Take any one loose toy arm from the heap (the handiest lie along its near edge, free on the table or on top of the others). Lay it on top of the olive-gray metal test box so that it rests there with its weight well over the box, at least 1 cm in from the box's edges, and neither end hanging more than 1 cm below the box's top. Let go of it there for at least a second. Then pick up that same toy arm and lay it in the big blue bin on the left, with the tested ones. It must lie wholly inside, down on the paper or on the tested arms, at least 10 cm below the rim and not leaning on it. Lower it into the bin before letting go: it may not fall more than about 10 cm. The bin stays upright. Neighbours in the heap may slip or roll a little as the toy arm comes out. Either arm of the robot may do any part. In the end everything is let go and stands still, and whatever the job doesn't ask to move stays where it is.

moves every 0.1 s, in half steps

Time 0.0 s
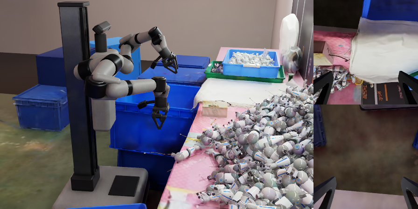C520 R501672625500600498514502599089e436605572 L525628714556583495510499599089e449606785

R505476487498520496467
R509452475497540490467
R514428456492554485480
R517418448490562483500
R520418438488568483500
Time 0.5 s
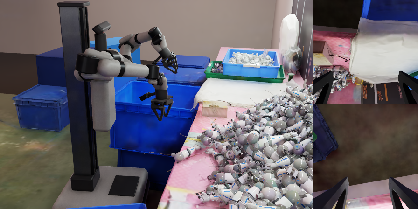C520 R504659617508600494553501585055e428583575 L525628714556583495510499599089e449606785

R520420438490568483500
R525424433492566481500
R529430427492566481500
R526450419492568483500
R523464415492568485500
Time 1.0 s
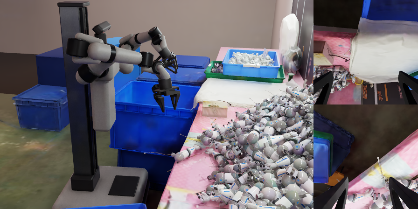C520 R511644600516597480591493540055e420571580 L525628714556583495510499599089e449606785

R525480407495570486500
R527488409494570484500
R529496413494568484500
R527508415495566486500
R527512413496566484500
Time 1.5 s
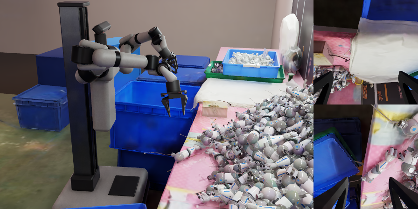C520 R518641575513593464596479480055e426578577 L525628714556583495510499599089e449606785

R528516417498566484500
R524516425499560488500
R522518437499554488500e552556499
R517516454501544490500e545526509
R524492461499536488500
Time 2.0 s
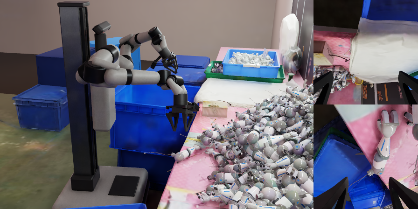C520 R522647557501591458574472439055e437593574 L525628714556583495510499599089e449606785

R532462481496518484500
R510486497499506494500
hold
hold
hold
R499524488
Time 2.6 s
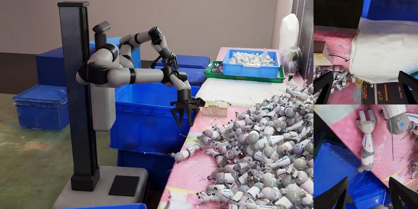C520 R525643555504590457570467436055e439595575 L525628714556583495510499599089e449606785

R500548476
R499570466
R499576466
R501566472e510516501
R502556478e510512503
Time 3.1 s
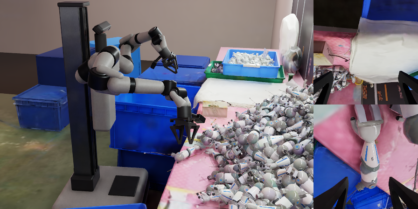C520 R524660547502590457569468435055e440600574 L525628714556583495510499599089e449606785

R504536483
R513518487
R505520489
R499528494
R502516496
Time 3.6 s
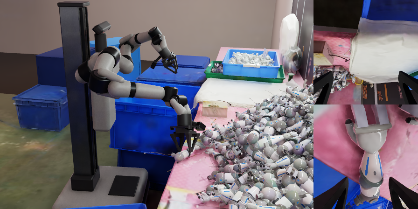C520 R524665544502590457569467435055e441603574 L525628714556583495510499599089e449606785

R504504498
R506498499
R504498500
hold
hold
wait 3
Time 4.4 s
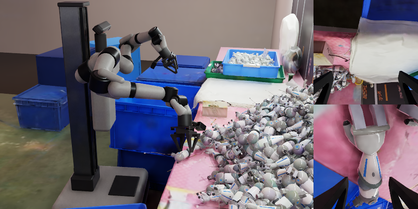C520 R525665544503590457569467436055e441603574 L525628714556583495510499599089e449606785

R500500500502500502460
R500502500502500502460
R500500500500502500460
R502500504500500500469
R500500504502500500469
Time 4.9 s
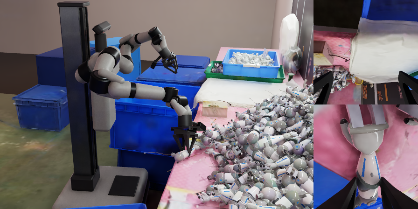C520 R525665544503590457569467436032e441603574 L525628714556583495510499599089e449606785

R500502504502500500469
R495480507
R489460509
R484432516
R479408512
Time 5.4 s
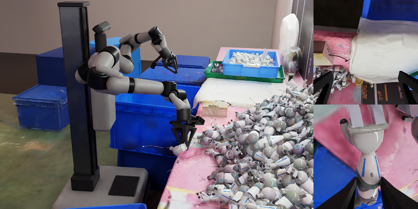C520 R523658547502591459570469435032e439598574 L525628714556583495510499599089e449606785

R490396543498488498490
R501394570498472498490
R524428600498448500490
R542460612498434500490
R552484619498428500490
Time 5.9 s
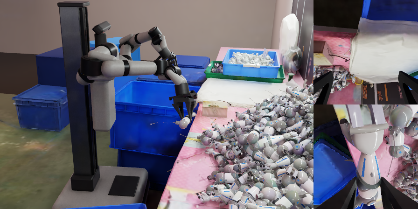C520 R528641570517591462589469467032e434587575 L525628714556583495510499599089e449606785

R557490623500426498490
R563488624500426496490
R563486626500426496490
R563488628502424496490e537516506
R563486628502426496490e549524509
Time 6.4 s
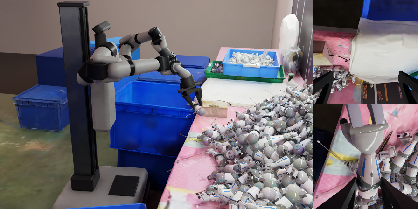C520 R542640602537591482590469530032e440591576 L525628714556583495510499599089e449606785

R563484624500428496490
R564486630500426496490
R561488628502426498490
R559488629502426500490
R563492628502428498490
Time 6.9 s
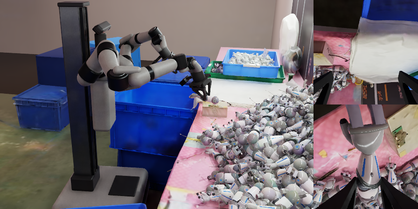C520 R557639633540591509552469580032e460603584 L525628714556583495510499599089e449606785

R568498632502428496490
R562512614502436498490
R556518599504444500490
R548516576504470498490
R538514560504492498490
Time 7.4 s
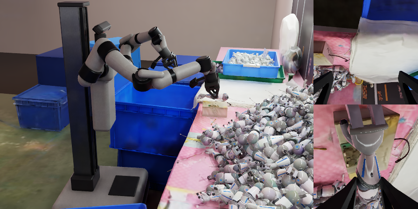C520 R571645656532591525514469594032e482609605 L525628714556583495510499599089e449606785

R527512547
R527516527
R514506517
R505498506
R500494502
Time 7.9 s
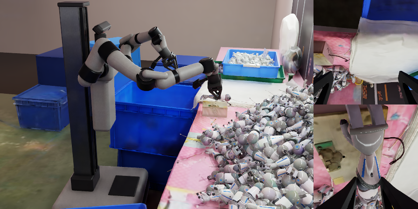C520 R575648660532591525515469594032e485611611 L525628714556583495510499599089e449606785

R500496502
R502496500
R500496500
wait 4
R502508502
R502518504
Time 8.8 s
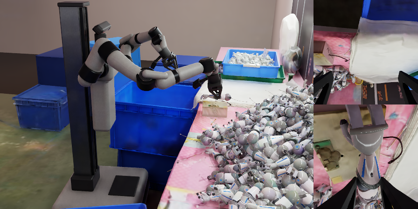C520 R576647661533591526514468594032e485611611 L525628714556583495510499599089e449606785

R500524502
R498524504
R498520502
R498512502
R498508502
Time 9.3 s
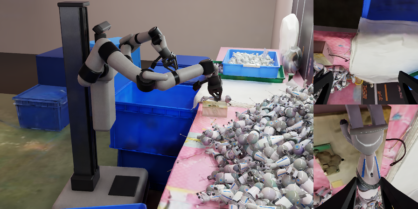C520 R576650661533591526514468594032e485612611 L525628714556583495510499599089e449606785

R498508502
R498508502
R498508502
R498506500
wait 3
R500500500500502500521
R500500500500500500521
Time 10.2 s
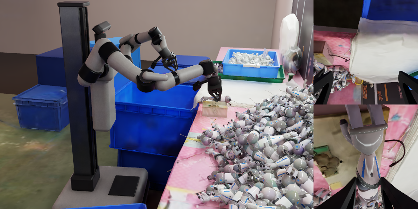C520 R576650661533591526514468594041e485612611 L525628714556583495510499599089e449606785

R500502498500500500519
hold
hold
hold
hold
R491478493
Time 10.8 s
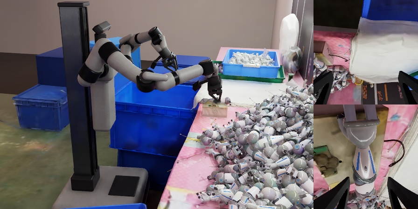C520 R575650662533590527514467593051e484612610 L525628714556583495510499599089e449606785

R482454486
R470428467
R465408455
R450418429
R436438406496504498500
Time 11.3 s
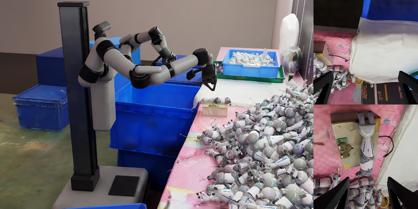C520 R565632653533590529512465593051e477604599 L525628714556583495510499599089e449606785

R428470385494506501500
R427490377494506503500
R430498389
R435498396
R445492419
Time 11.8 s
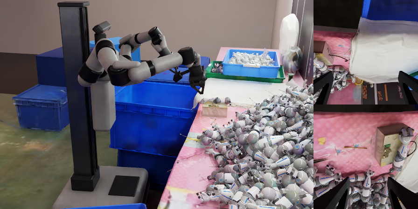C520 R548629627533591526515468593051e458597582 L525628714556583495510499599089e449606785

R453494432
R465496449
R470498461
R482496480
R493496493
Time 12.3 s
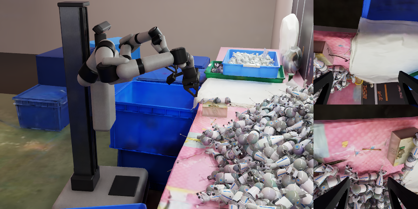C520 R541629616533591525516468593051e449593578 L525628714556583495510499599089e449606785

R498496502
R498496504
R498496504
R498496502
hold
hold
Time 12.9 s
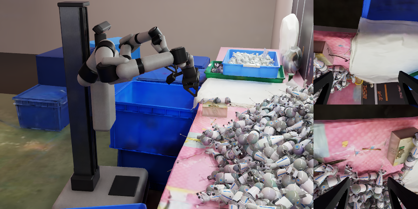C520 R541628616533591525516468593051e449593578 L525628714556583495510499599089e449606785

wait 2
L502498502e500500500
L509494511498496498500e498502502
L519488524496492496500e496506502
L530478537493486495500e494510505
L537472546491484493500e494512505
L544468558489480493500e494516505
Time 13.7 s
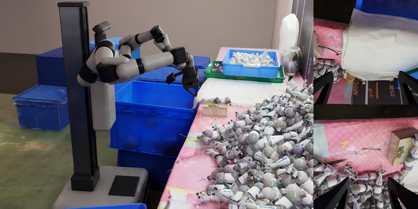C520 R541628616533591525516468594051e449593578 L531625722558581496500505600089e448608786

L545468566487478493500e494520505
L548468572487476491500e498524504
L550470573483476492500e500530504
L550470571481478492500e506534501
L549474569481478492500e512536497
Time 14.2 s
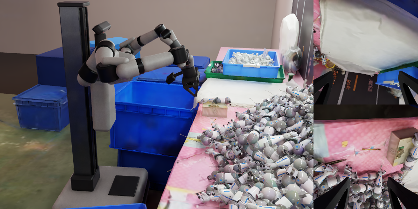C520 R541628616533591525516468594051e449593578 L543621739561579497481519596089e448615787

L548484557479480494500e517538494
L549494545478484496500e525538489
L551502529480488500500e535536484
L551508509480492502500e542534480
L553510485482498500500e550532475
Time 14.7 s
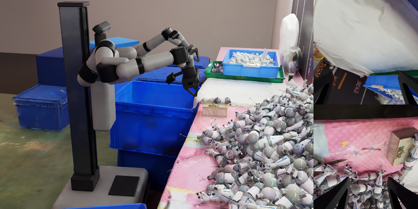C520 R541628616533591525516468594051e449593578 L555624746561579490470535589089e456624783

L553512464484502502500e555528468
L552516438488508503500e563520463
L548510417492512503500e566512457
L544506397496516502500e570504453
L536502384500520502500e569496447
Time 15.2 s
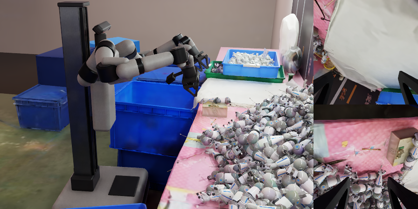C520 R541628616533591525516468594051e449593578 L566631727554581479476539589089e471628773

L527498373504522502500e569488445
L518494365510524499500e564482441
L510490362512524499500e560476440
L500488367516524496500e554472440
L493488376517524494500e548470443
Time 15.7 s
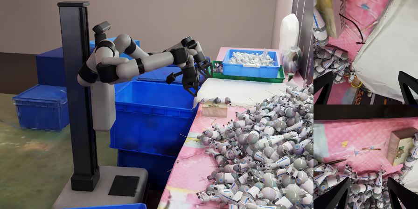C520 R541628616533591525516468594051e449593578 L568633693549584477495529595089e486624759

L486490387517524492500e541468446
L484492399519522492500e533470450
L483494413519518492500e529470453
L485494427517514492500e522472460
L486494443513512493500e517478468
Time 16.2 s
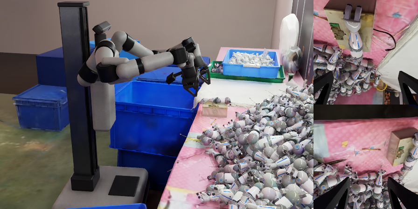C520 R541628616533591525516468594051e449593578 L564633670549585481513514598089e493617748

L490496463510508495500e512484477
L496496480506504497500e507490487
L501500494e503494494
L504500502
hold
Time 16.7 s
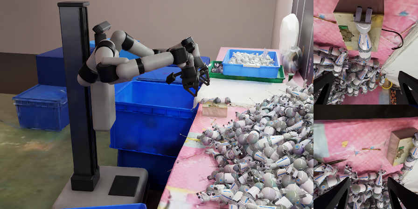C520 R541628616533591525516468594051e449593578 L562632666550585483516511598089e494615745

hold
hold
hold
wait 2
L511516493500500498467
L523534488500500498467
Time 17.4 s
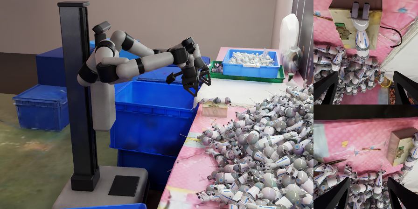C520 R541628616533591525516468594051e449593578 L565633666552584484515509598066e495616744

L528550479500502500481e506496483
L530560479e506496481
L531550485
L530532483
L520534484
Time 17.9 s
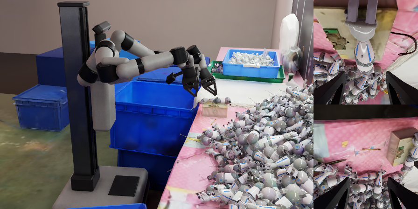C520 R541628616533591525516468594051e449593578 L573646663553584485516508598055e496617739

L517536488
L513530493
L509524491
L507518491
L505516493
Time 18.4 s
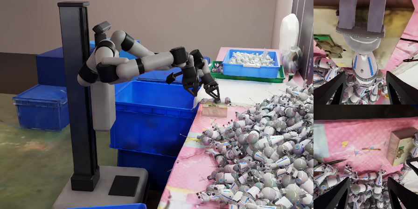C520 R541628616533591525516468594051e449593578 L576651661552584485516508598055e497619736

L502510496
L500506496
L500504496
L498504498
L498504498
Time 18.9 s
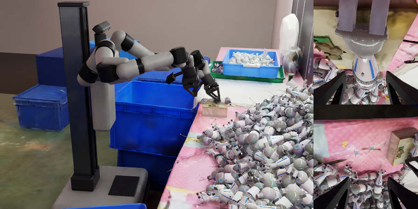C520 R541628616533591525516468594051e449593578 L576652661552584485516508598055e497619735

hold
hold
hold
hold
hold
L500500500498500500460
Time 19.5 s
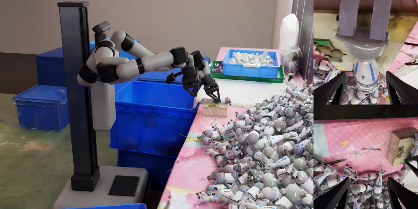C520 R541628616533591525516468594051e449593578 L576653661552584484516509598048e497620735

L500498500498500500460
L500498500500500500460
L500498500500500500467
L500498500500500500467
L500498500500500500467
L493482507
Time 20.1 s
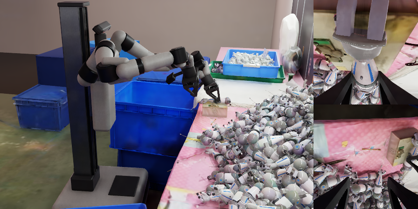C520 R541628616533591525516468594051e449593578 L576653661551584483516510598033e496620736

L485464512
L473450533
L465442550
L454454585502494498490
L447468610502492500490
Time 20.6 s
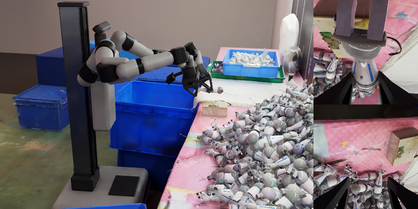C520 R541628616533591525516468594051e449593578 L566640672552584482517510598033e491615750

L443490627502488502490
L444512636502482504490e419462617
L439524633503482506490e407454610
L441522633502484504490
L443526630500484504490
